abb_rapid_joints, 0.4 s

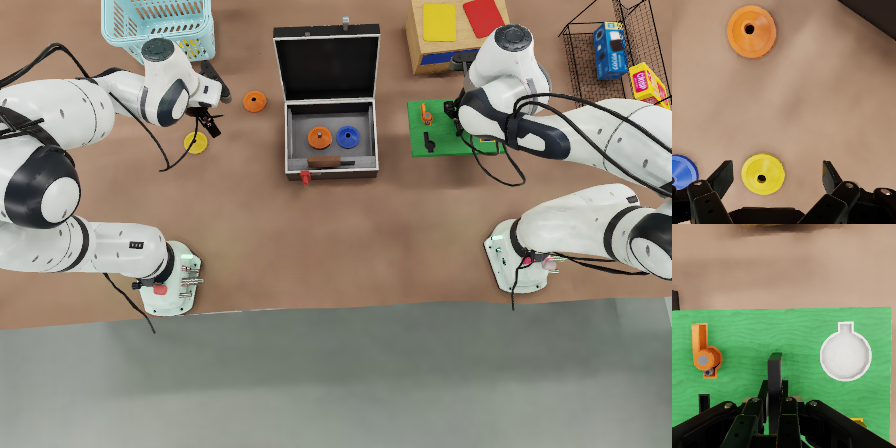R joints 13 -27 16 -157 9 132 23, 322 -348 192, 0 0 -100, -3 -100 0, 13. L joints -6 -5 -17 -151 0 146 37, 394 373 117, -1 2 -100, -85 -53 0, 89. Camera -156 16 1217, 20 0 -98, -6 -100 -1
T_ROB_R: MoveAbsJ [13.3,-26.9,15.9,-157.2,9.1,132.3,23.4], vmax, fine, tool0;
T_ROB_R: g_MoveTo 13.4;
T_ROB_L: MoveAbsJ [-5.5,-4.9,-17.0,-150.8,-0.4,145.7,36.7], vmax, fine, tool0;
T_ROB_L: g_MoveTo 89.4;

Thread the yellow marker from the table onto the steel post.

T_ROB_R: g_MoveTo 0.2;
T_ROB_L: MoveAbsJ [-2.0,-6.2,-11.3,-157.0,-1.7,151.7,48.0], vmax, fine, tool0;
